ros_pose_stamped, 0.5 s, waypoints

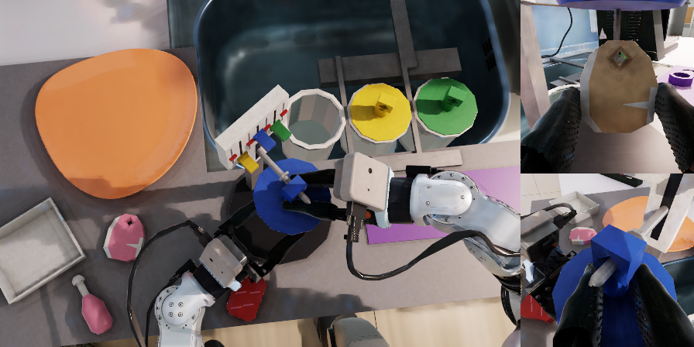R 289 -38 175, 39 85 -36, 91 -42 0, 19. L 284 -15 95, 44 -89 10, -90 -45 -1, 52. Camera 163 45 803, 25 -7 -97, -28 -96 0
right_pose: {position: {x: 0.2894, y: -0.0380, z: 0.1747}, orientation: {x: -0.695, y: -0.445, z: -0.476, w: 0.303}}
right_gripper: {position: 0.0194}
left_pose: {position: {x: 0.2839, y: -0.0151, z: 0.0946}, orientation: {x: 0.570, y: -0.357, z: 0.631, w: 0.387}}
left_gripper: {position: 0.0519}

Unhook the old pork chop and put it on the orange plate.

right_pose: {position: {x: 0.2890, y: -0.0372, z: 0.1762}, orientation: {x: -0.693, y: -0.445, z: -0.478, w: 0.305}}
right_gripper: {position: 0.0078}
left_pose: {position: {x: 0.2675, y: 0.0265, z: 0.0981}, orientation: {x: 0.578, y: -0.348, z: 0.629, w: 0.387}}
left_gripper: {position: 0.0409}
